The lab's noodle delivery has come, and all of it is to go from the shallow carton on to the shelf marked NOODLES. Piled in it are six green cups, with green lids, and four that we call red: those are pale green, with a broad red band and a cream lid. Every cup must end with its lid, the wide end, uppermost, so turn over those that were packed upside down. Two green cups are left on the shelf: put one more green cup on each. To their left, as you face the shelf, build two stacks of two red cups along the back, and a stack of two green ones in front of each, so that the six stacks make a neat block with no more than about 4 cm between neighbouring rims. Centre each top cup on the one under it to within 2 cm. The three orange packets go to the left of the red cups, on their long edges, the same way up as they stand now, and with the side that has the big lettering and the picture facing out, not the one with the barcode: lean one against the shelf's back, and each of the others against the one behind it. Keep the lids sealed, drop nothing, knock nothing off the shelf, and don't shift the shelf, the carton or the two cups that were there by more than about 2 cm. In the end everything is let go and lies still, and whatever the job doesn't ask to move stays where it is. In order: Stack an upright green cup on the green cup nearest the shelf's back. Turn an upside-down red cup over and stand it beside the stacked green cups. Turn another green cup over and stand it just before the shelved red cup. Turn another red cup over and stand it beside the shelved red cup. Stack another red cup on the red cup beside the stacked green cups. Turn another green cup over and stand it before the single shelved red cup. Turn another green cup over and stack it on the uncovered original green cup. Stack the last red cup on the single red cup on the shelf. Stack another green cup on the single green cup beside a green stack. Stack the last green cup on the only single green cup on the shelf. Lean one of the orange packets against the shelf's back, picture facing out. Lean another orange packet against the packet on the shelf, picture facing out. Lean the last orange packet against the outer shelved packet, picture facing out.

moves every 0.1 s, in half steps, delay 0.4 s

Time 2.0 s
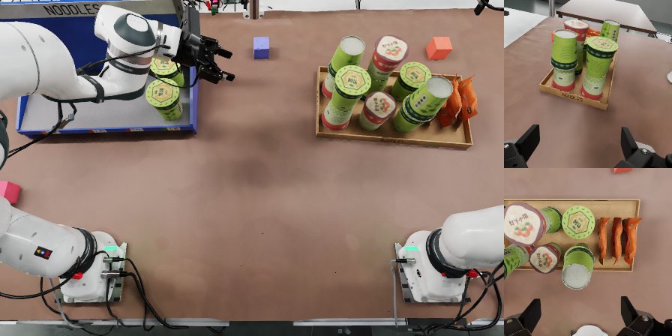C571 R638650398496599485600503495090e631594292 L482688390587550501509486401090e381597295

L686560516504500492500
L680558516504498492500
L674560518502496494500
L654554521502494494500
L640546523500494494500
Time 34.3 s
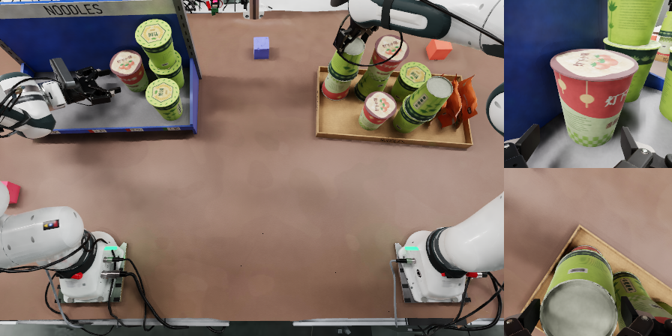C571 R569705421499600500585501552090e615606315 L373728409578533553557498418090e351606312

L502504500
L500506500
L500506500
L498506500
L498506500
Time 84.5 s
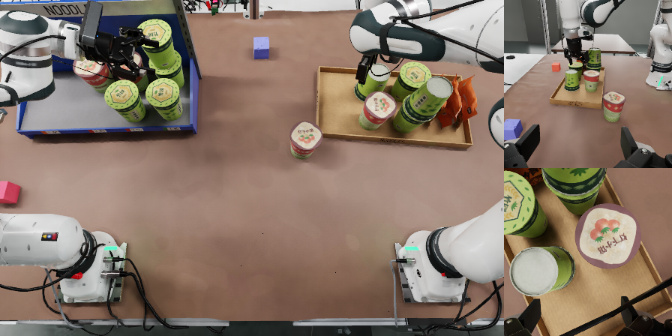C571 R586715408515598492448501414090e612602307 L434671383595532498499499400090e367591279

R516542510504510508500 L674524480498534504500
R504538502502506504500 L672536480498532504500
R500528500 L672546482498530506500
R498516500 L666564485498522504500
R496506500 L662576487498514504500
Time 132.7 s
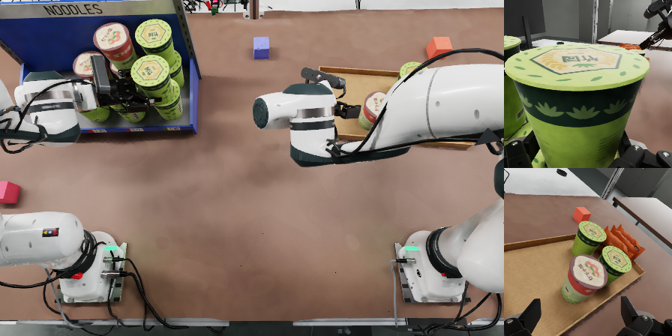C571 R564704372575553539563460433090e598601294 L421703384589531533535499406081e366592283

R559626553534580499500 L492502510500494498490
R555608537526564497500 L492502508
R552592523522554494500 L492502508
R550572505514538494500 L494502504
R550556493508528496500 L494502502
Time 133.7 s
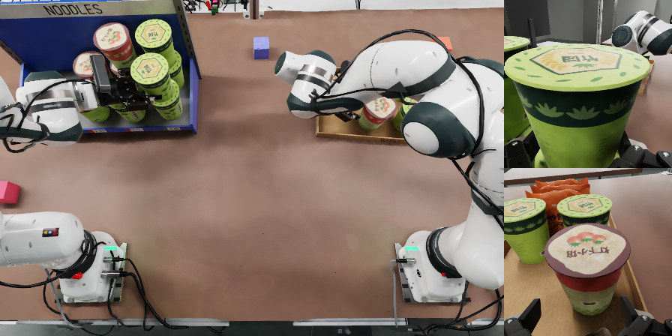C571 R585739390583555493490503401090e587626321 L420703386589529535537499407081e366592284

R512520484498504498500
R512518486
R512514490
R506510494
R502504498
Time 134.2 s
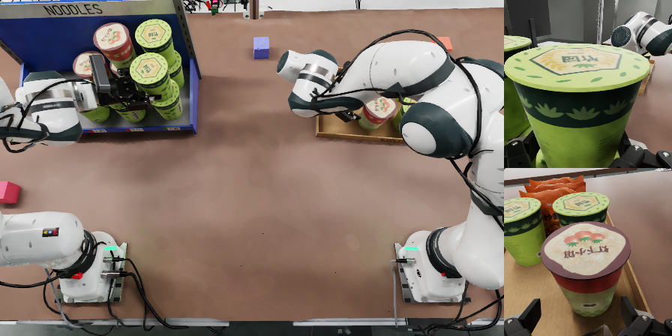C571 R586740389583556491486505401090e587626321 L420703386589529536538499407081e366592284

hold
R498496500
R498496500
R500496500
R500496500
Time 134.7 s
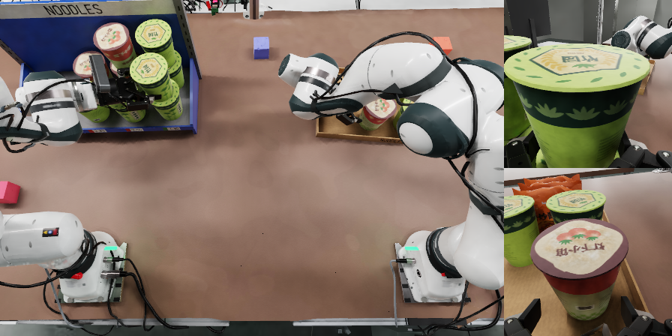C571 R588743388583555489485504401090e586627322 L420703386589529536538499407081e366592284

R500496500
R500496500
R500496500
R500496500
R516504498498504498500 L500500498500500502514
R530512497496506496500 L500500498500500502509
R544520493494508494500 L500500498500500502509
R554530491492508492500 L500500498500500500506
R554534489492506492500e488524510 L500490490
R550538489492506492500e484526508 L492486484500498498500
R540536489492504492500 L476484478500494498500
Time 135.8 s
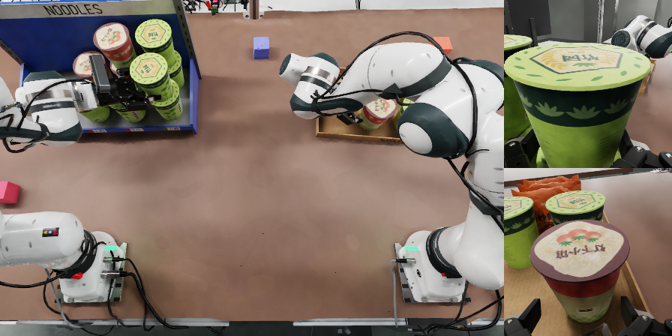C571 R590743388583554488483504402090e586628322 L419704386588530536538499408087e366592284

R532530489490500492500 L463480473500490498500
R518524492490498496500 L453468473504488498500
R510518496492498498500 L453456473506488498500
R504512498494498498500e480514494 L459450475508490498500
R502510500494498500500e478514492 L470450477508492498500
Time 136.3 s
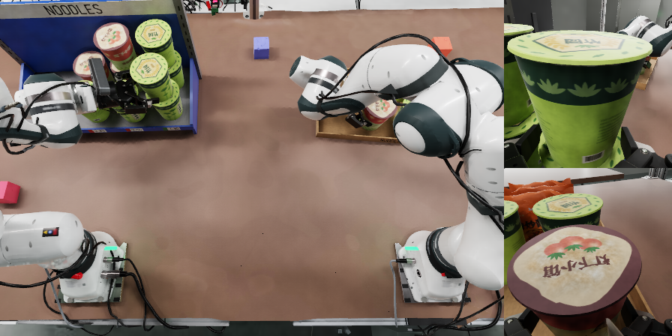C571 R598746386584551483478503403090e586629323 L418706386587532537539498408090e366592285

R502510500494496498500 L478452480506494496500
R502510500494496498500 L484458482506494496500
R502512500494496498500 L486460484506496496500
R504512502 L486462484506496496500
R502506504 L486462486506496496500
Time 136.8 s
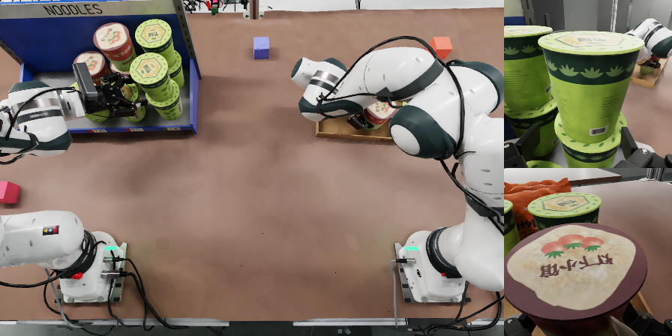C571 R600748385585549481477502403090e584630322 L408704383584532544546500411090e365591278

R500502504e484506490 L486460486506496496500
R498496506e482504488 L492462486504496496500
R496494506 L498464488504498496500
R496496504 L502468488
L502470490
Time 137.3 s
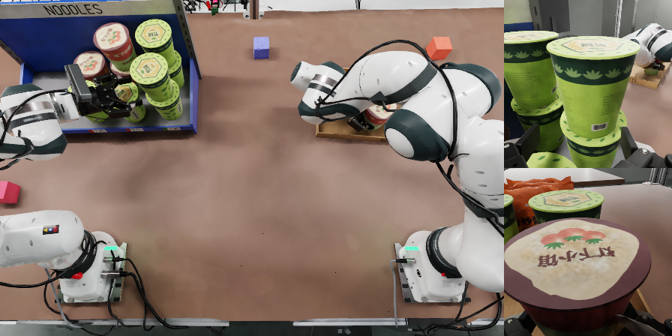C571 R601750384586548481479500402090e582632322 L405703382583532547549501413090e365590274

L502472492
L502472492
L502474492
L502478492
L502486494
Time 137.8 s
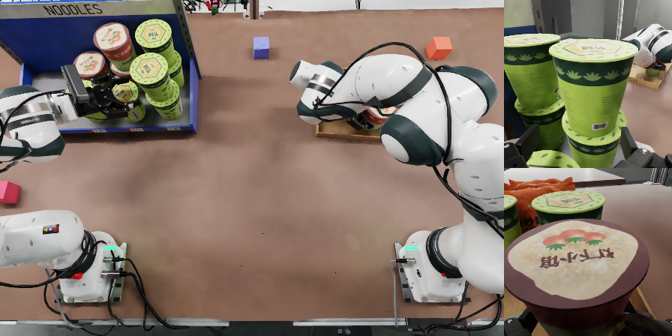C571 R600749385586548482479500402090e580632320 L404701381582531548550502413090e366590271

L502494498
hold
L500504502
L500504504
L500506504
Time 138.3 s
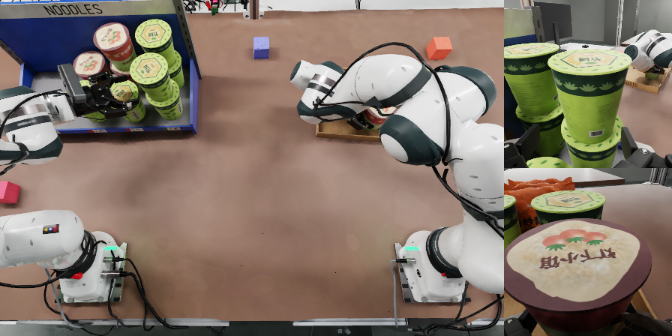C571 R601749385586548481479500402090e580632320 L404698380582529549550503413090e366589268

L500506504
L500504504
L500504504
L500504504
L500504504
R500500498500500500460 L500504504
R498500498500500500460 L500504504
R498500498500500500460 L500504504
R500500498500500500460 L500502504
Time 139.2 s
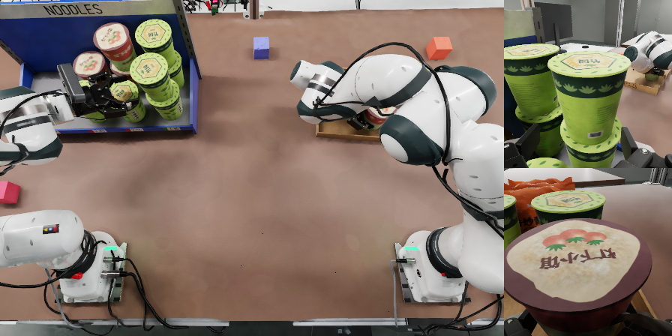C571 R601749385586548481479500402090e580632320 L404697380582529549550502414090e366589267

R500486498500500500460 L500500504
R500472498500500500460
R498448496
R496424494e505456468
R482400484e505444456
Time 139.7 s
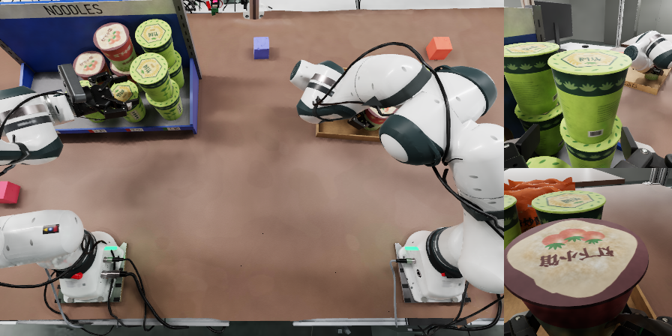C571 R601749385586548481479500402082e580632320 L404698380582529548550502414090e366589268

R467384471
R439384449
R419392432
R400412416500490500490
R384430406502482500490
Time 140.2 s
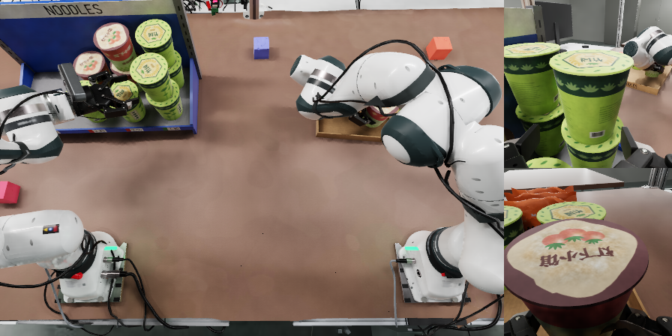C571 R600743386586548481478500402082e580630318 L404698381582529548550502414090e366589269

R370456397502466500490
R362474391504452498490
R374496395506446498490e472470405
R390510408508442496490e472476407
R413528432510442496490
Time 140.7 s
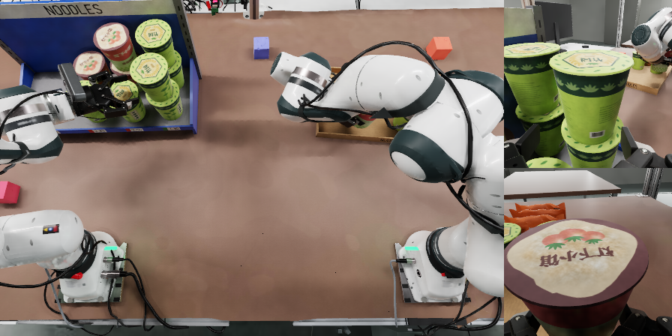C571 R584728377586548484482498402082e579623309 L404698381582529548550502414090e366589269

R433544451510446496490
R453552471510456498490
R464558483510464498490
R478558498510474498490
R486554506510480498490
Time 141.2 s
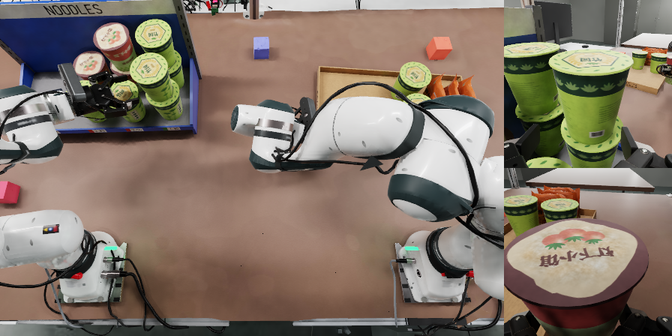C571 R556731356586550510513496401082e571621294 L404698380582529548550502413090e366589269

R494546510510486498490e474528481
R496538512510490498490e476526482
R498528512510492496490
R498522508510494498490
R496512508508496498490
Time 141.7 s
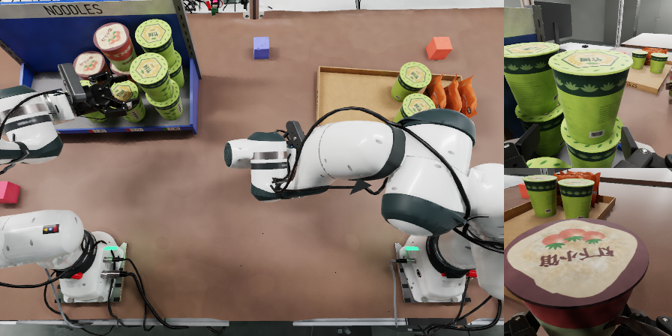C571 R548744349582550527533496406082e567624289 L404698380583529548550502413090e366589269

R494502508508498500490
R494498508508498500490
R494498508508498500490
R496498508508498500490
R496498508508498500490
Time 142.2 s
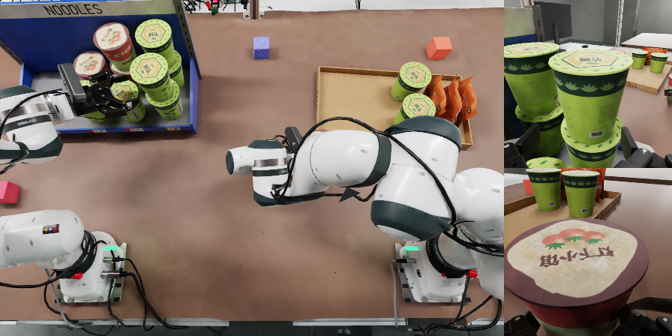C571 R549750350582549530536497407082e564628288 L404698380583529548550502413090e366589269

R496498506506498500514
R496498506506496500509
R496498506504496500509e494504484
R498498506502498500507e494502486
R492498496500496500500
R486502484498496500500
R471500475496494504500
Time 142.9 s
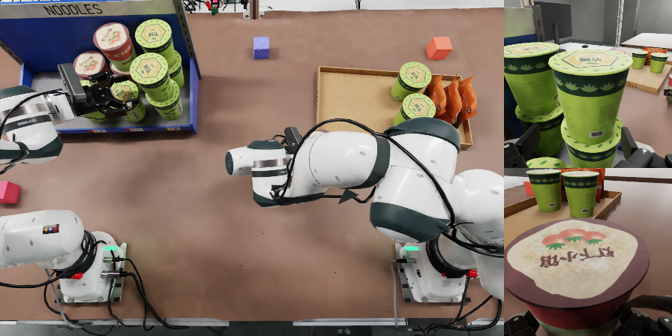C571 R548750350582548531536499407087e563628287 L404698380583529548550502413090e366589269

R459498473496492506500
R449482473496492510500
R443464475498494512500e511478472
R446452477498496514500e517468472
R452444479498496516500
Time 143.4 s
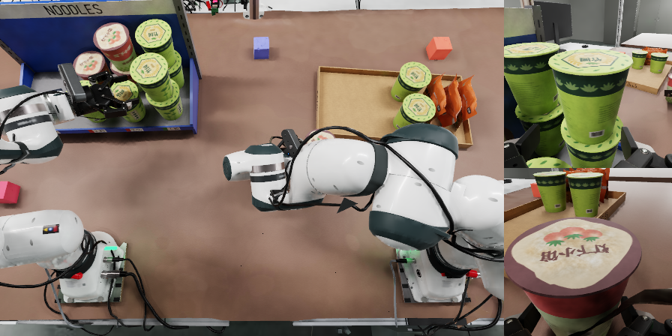C571 R545750350580548535539501408090e562629283 L404698380583529548550502413090e366589269

R472454477494500512500
R492468480490502510500
R506482484490504506500
R514490484490506504500
R516494484490504502500
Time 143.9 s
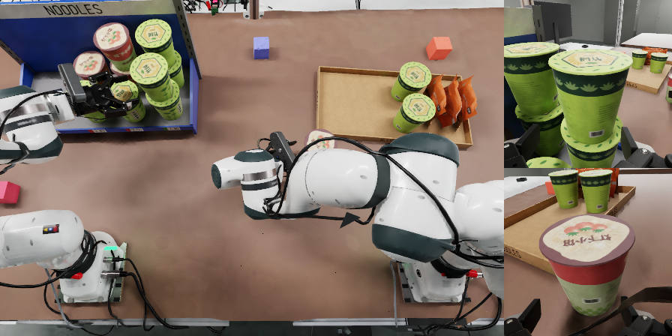C571 R535745348575551542545507411090e562628279 L404698380583529548550502413090e366589269

R514496482488504502500
R514494484490504502500
R510492488492502502500
R508494494
R504496498
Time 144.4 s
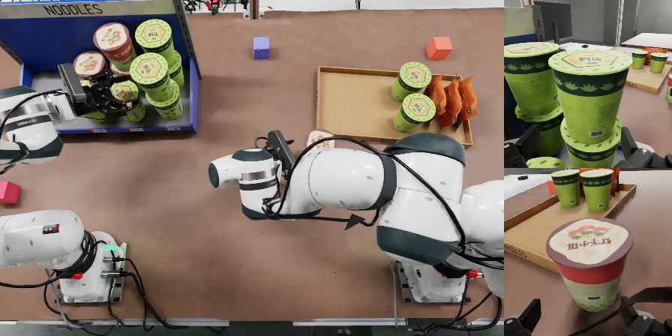C571 R532742347574553542545508411090e563626278 L404698380583529548550502413090e366589269

hold
R498506500
R496508500
R496506500
R496504500
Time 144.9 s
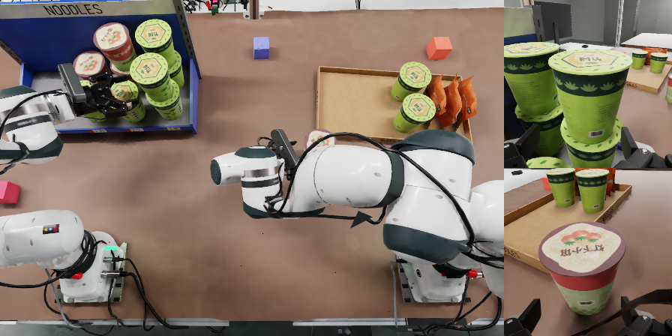C571 R534741345574555539544505410090e565623278 L404698380583529548550502413090e366589269

R496504500
R496504502
R496502502
R498502504
R496502504
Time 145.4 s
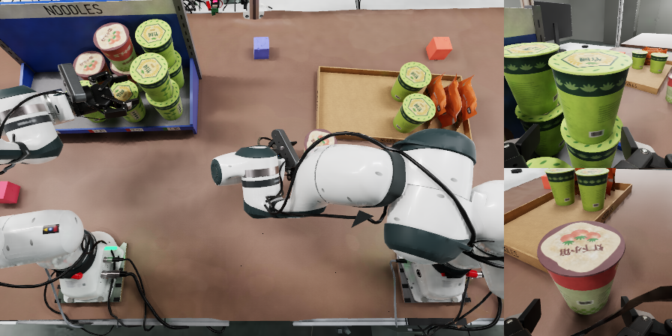C571 R534741345574556539544504410090e565623278 L404698380583529548550502413090e366589268

R494480502 L498480496492504504500
R492458500 L494462490484510508500
R508432506502506500500 L490434484472516515500
R526408513502510500500 L486408486466518521500
R557384527500516500500 L488384484457518533500
R583370538498520500500 L494370480453520541500
R611374546496526500500 L510364476451522551500
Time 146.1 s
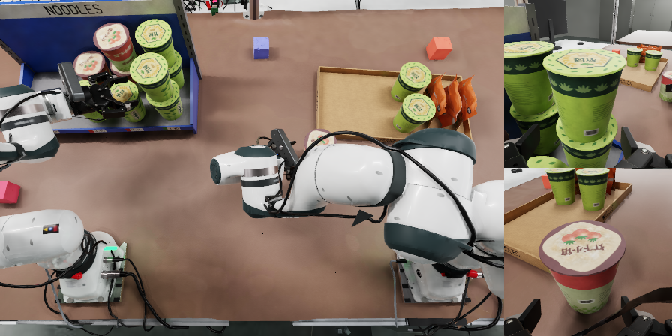C571 R533740345574556538544505410090e566622279 L404697378584533543546500411090e367590265

R629384549496528502500 L523364474453522557500
R649410553496530502500 L545372475459520563500
R661430557496532502500 L560380477465518567500
R671456562498532500500 L586392478479516572500
R675472564498532500500 L606398478491516572500
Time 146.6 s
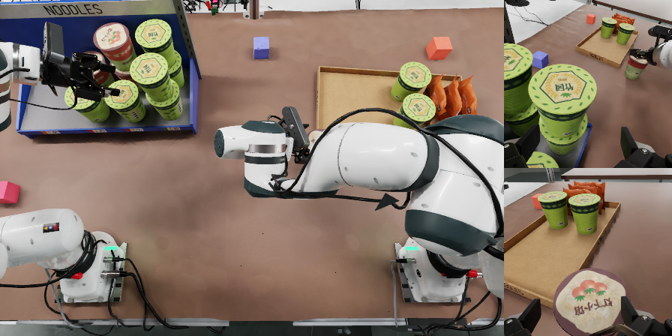C571 R543721353578555530532506405090e573614281 L403676370577561516533484407090e371591249

R673496566498528500500 L637410477511516566500
R667516569500524500500 L659420473527516559500
R653542565500516500500 L677438472543516537500
R643558563500510498500 L685452474556516519500e505524432
R623580557 L687468476560518491500e486528420
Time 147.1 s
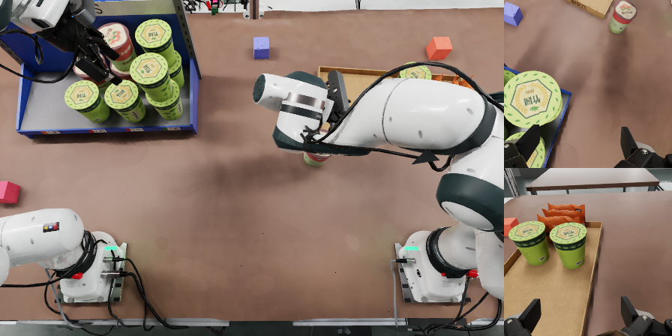C571 R569711364582556512511504401090e585606287 L413657362547588496530480407090e377593244

R611598554502496494500 L685482474559518471500
R593602550502494492500 L681500472547520449500
R583598546502492490500 L679512470535524433500
R573580540502492490500 L671526472520528426500
R567564533502492490500 L667534473508532424500
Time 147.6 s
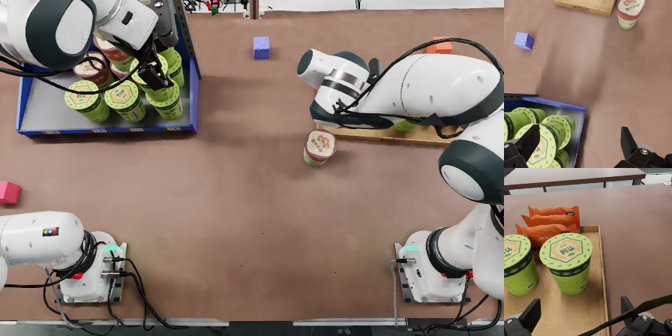C571 R599722377581559498495503400090e590606296 L448645356525595520519516403090e380597234

R561542525502494492500 L667552477491536428500
R558528519502494492500 L672566484479540430500
R542512515502494494500 L674594496467544439500
R528500513502494494500 L674616508461546445500
R518494510502494494500 L668634519457546455500
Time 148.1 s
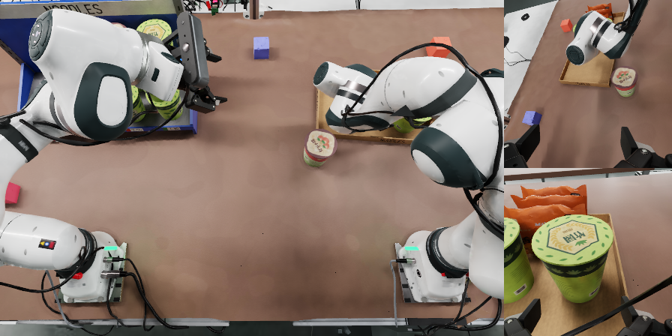C571 R612740382581559498495503400090e585613303 L479647349564570531513530405090e373598230

R514490512504492494500 L659644527455544463500
R512490512504492494500 L637656537465530473500
R512490510504494494500 L623666543476516482500
R510492506502496496500 L603674540486504486500
R506494502 L589676534490500490500
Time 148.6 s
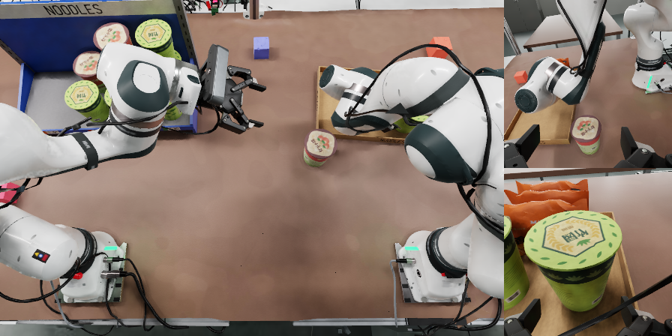C571 R617744383581558497495502400090e584615306 L501663342588548500493513401090e373590257

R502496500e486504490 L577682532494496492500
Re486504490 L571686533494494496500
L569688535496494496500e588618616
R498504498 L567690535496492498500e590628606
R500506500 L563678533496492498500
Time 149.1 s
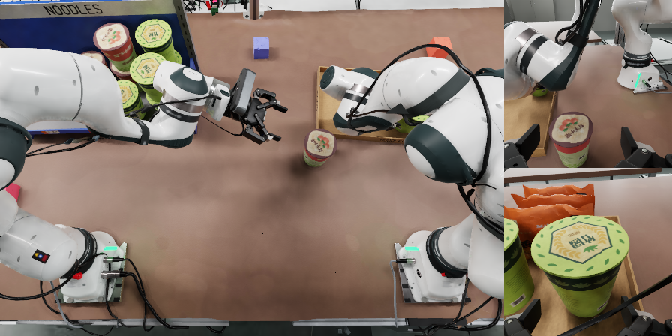C571 R618743385582557500498503400090e584615305 L517698347590538480478501402090e389600295

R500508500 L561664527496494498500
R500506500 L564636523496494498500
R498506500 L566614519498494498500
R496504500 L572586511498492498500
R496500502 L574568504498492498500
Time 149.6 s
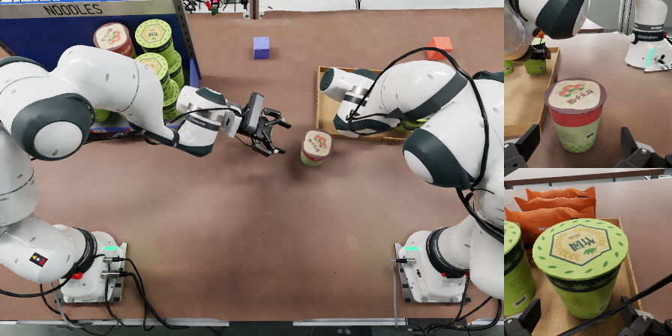C571 R618742385583556502499504400090e583615304 L522729351590538480478501402090e401616313

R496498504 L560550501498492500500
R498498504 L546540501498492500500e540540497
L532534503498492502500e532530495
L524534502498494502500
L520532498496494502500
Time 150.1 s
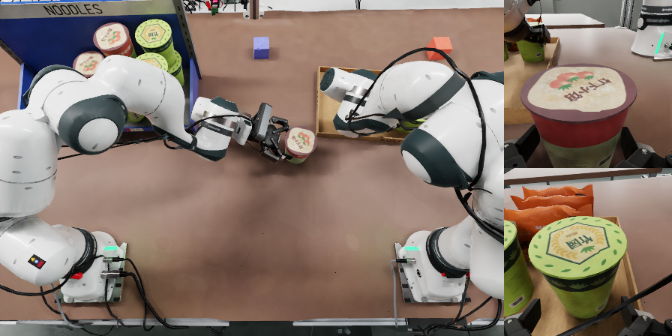C571 R618743384583556500498504400090e582615304 L530743352591536479478501403090e408629321

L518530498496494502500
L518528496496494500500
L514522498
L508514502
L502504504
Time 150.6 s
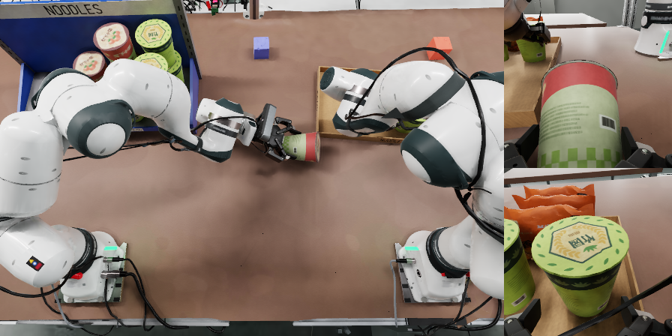C571 R618743385582557500498504400090e582616304 L533745353591536481479501402090e411632320

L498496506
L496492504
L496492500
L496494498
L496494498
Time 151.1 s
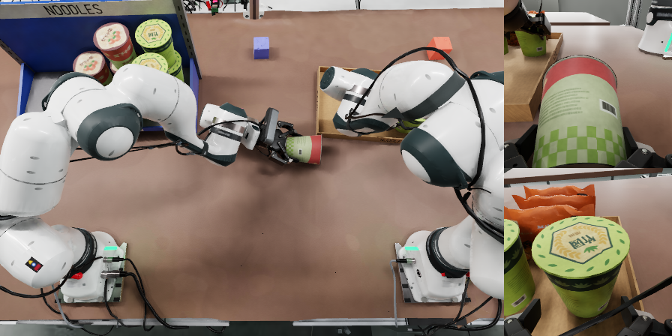C571 R618743385583556500498504400090e582616304 L535749352591536482481499402090e413635321

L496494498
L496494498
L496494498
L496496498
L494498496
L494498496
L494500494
